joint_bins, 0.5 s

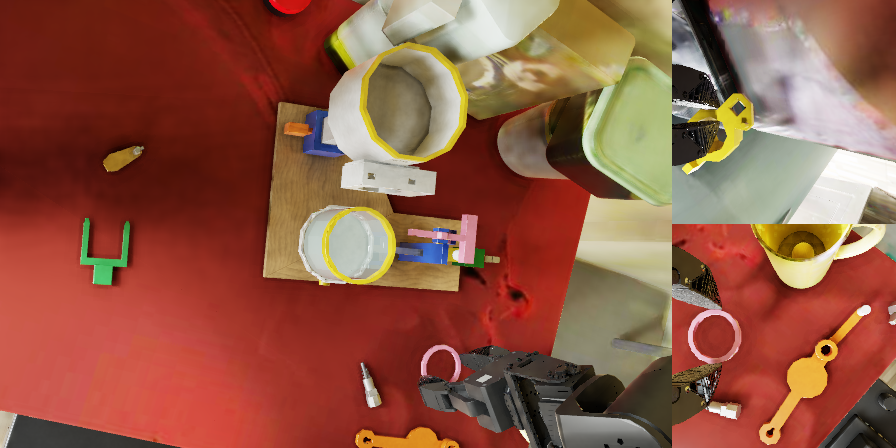R joints 58 -160 -28 -112 41 -30 20, 340 -166 47, -1 0 -100, -64 77 1, 55. L joints -85 76 -108 -78 -32 4 -97, 303 689 132, -46 58 -67, -85 -9 51, 11. Camera 366 336 868, 12 -35 -93, 28 -89 37

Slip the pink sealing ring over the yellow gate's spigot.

128 131 126 128 129 126 130 40 129 127 131 126 133 124 129 0
